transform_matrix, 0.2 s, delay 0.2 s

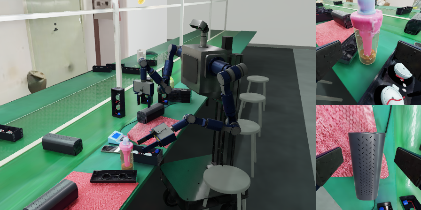R 338 -221 140, 0 -1 -100, 57 -82 0, 86. L 535 365 130, 93 0 -37, -1 -100 -1, 86. Camera 953 1735 884, -33 -88 -34, -94 35 0
right matrix: 0.824 0.567 0.000 0.338 0.567 -0.824 -0.005 -0.221 -0.003 0.004 -1.000 0.140; gripper: 0.086
left matrix: 0.373 -0.006 0.928 0.535 -0.012 -1.000 -0.002 0.365 0.928 -0.011 -0.373 0.130; gripper: 0.086

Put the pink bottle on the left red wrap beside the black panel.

left matrix: 0.373 -0.006 0.928 0.563 -0.013 -1.000 -0.001 0.366 0.928 -0.012 -0.373 0.121
